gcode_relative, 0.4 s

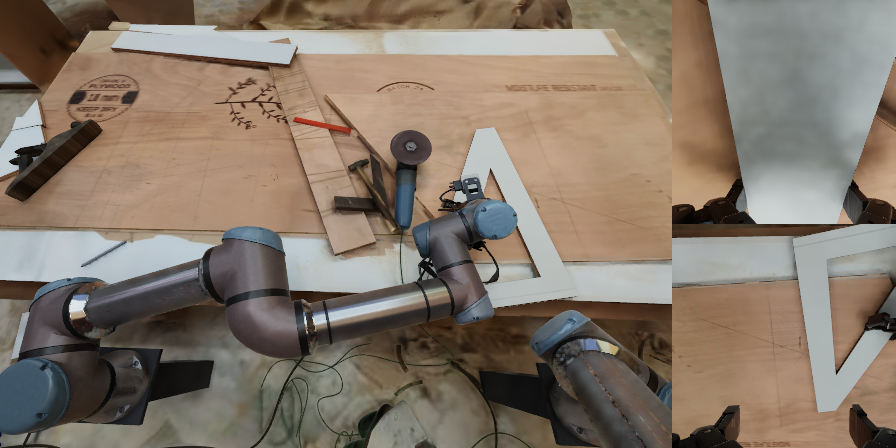R 367 -612 406, 46 -1 -89, 3 100 0, 87. L 485 -351 20, 52 -22 -82, 39 92 0, 78. Camera 82 1 754, 43 4 -90, 3 -100 -3

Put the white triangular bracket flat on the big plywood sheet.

T2 G91 G1 X-0.1 Y-0.7 Z0.0 A-0.1 B0.0 C0.1 S87.6
